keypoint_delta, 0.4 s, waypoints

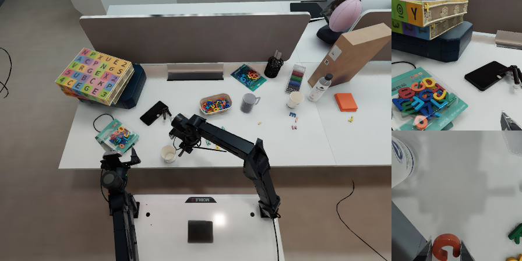R -46 882 374, -13 99 8, 56 1 83, 22. L -342 836 343, -11 13 99, 99 -7 12, 88. Camera 983, -2 89 46, 100 2 0

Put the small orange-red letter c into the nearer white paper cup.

R429474482508499525483498488 L500500500500500500500500500
